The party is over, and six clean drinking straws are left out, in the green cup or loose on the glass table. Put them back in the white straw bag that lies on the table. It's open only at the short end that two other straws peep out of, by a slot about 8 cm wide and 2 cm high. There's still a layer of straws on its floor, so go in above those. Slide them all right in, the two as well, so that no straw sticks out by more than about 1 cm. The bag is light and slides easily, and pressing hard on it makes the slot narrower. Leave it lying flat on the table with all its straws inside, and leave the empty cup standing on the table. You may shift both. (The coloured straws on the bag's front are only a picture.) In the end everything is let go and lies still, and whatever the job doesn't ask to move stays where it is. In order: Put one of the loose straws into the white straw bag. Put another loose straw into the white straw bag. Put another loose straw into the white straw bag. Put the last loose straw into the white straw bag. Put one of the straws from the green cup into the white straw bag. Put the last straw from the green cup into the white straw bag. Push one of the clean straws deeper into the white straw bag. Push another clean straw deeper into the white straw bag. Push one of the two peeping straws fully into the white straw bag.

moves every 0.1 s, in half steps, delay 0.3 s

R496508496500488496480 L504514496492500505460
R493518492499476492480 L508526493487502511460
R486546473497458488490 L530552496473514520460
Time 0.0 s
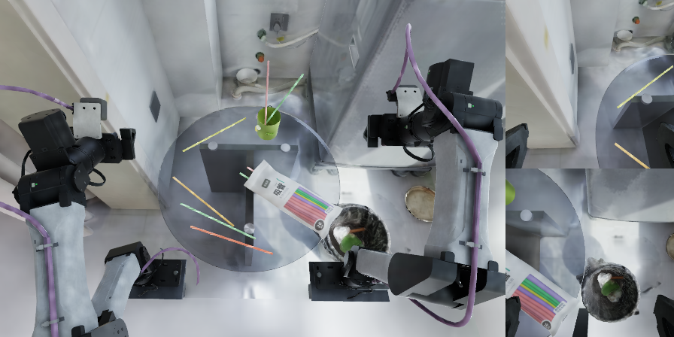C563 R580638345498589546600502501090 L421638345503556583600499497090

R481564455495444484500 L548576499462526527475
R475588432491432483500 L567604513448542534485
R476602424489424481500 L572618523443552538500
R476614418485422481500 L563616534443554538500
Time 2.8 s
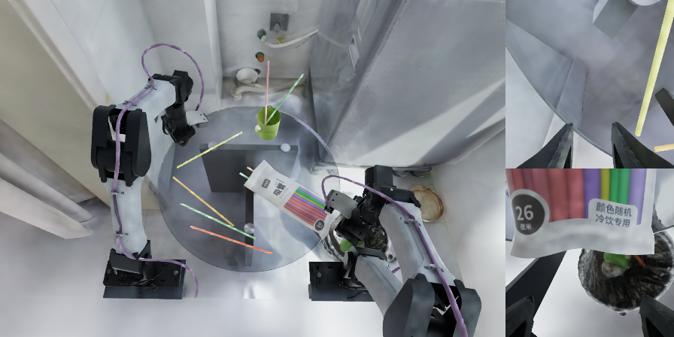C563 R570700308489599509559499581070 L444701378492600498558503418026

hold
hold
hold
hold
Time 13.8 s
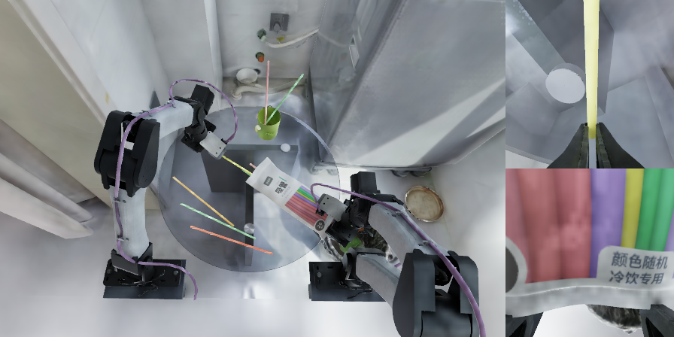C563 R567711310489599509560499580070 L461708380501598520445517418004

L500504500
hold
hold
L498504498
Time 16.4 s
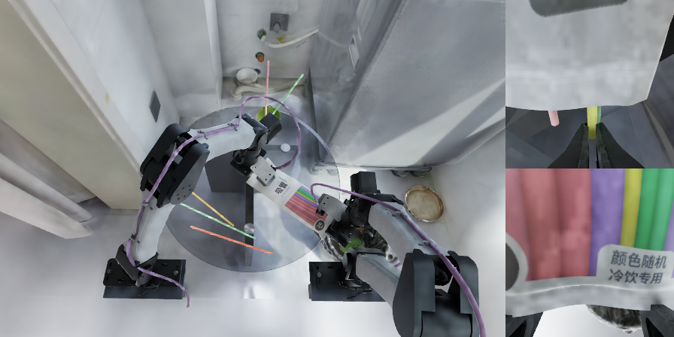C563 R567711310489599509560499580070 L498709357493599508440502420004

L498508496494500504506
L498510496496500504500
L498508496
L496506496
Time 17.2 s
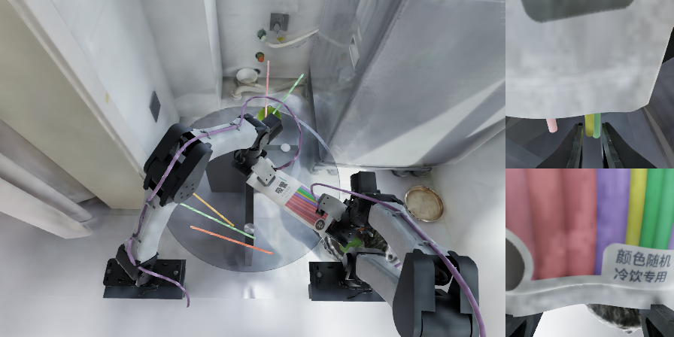C563 R567711310489599509560499580070 L498710357491599506441500420013

L414456526514510497507
L387456514520512499500
L366458504520514501500
L358462500520516503500
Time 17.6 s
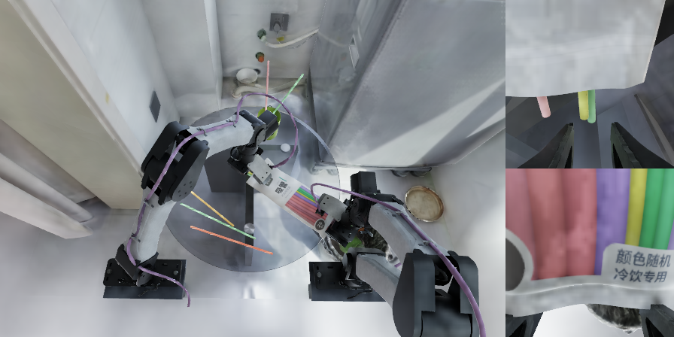C563 R567711310489599509560499580070 L495709358490599505440498420025

L353468497518516505500
L349472493518516505500
L357474496518512505500
L366476500520510505500
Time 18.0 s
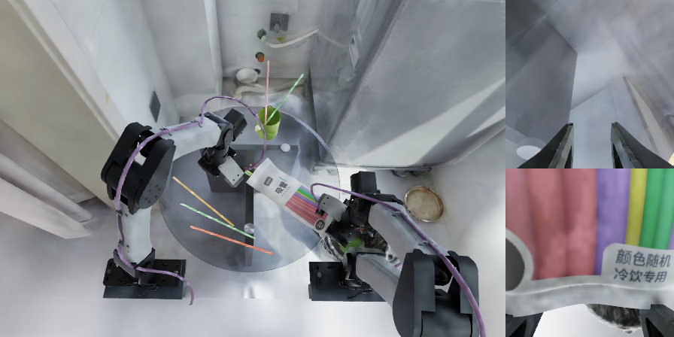C563 R567711310489599509560499580070 L470706354487599508438498421025

L402498507520506503500
L432518507518504501500
L464530501510504501500
L481528493504502502500
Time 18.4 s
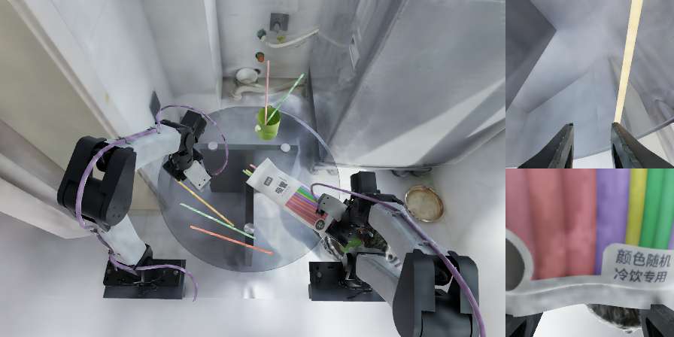C563 R567711310489599509560499580070 L447704350485598511439499421025

L490514501
L490508501
L490506501
L490506499
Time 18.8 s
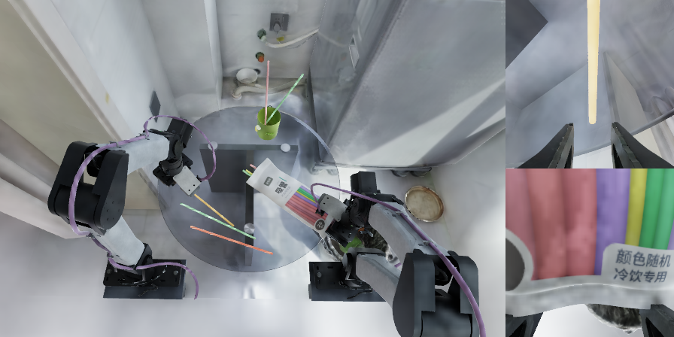C563 R567711310489599509560499580070 L441708349484598512439500421025

L490506499
L490506499
L492502499
L496500502
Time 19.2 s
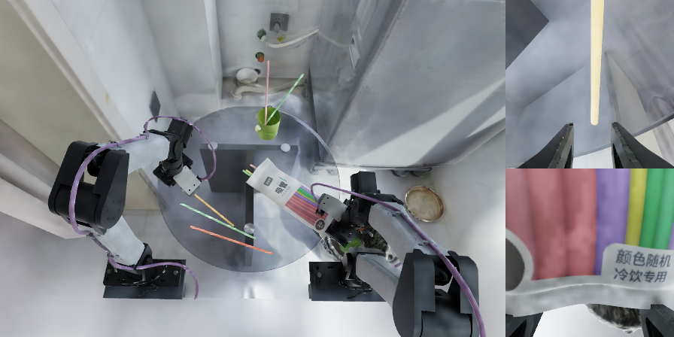C563 R567711310489599509560499580070 L441708349484598513439501421025

L498498502
L500496502
L498496502
L500496502
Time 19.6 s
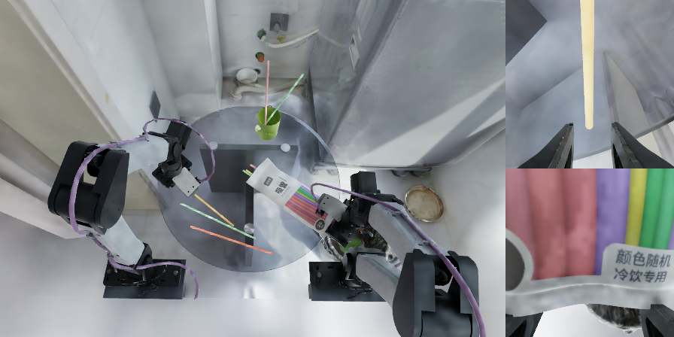C563 R567711310489599509560499580070 L440709348484598513438500421025

L500496502
L500496500
L500496500
L500496500
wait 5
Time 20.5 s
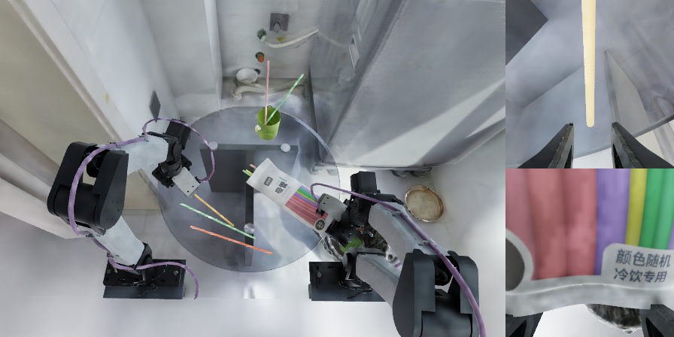C563 R567711310489599509560499580070 L440709349484598514438501422025

L499500510502502500500
L497502518504504498500
L497512520
L499522520504502498500
L503528508500500500500
L500534494494500500500
L499530490492500501485
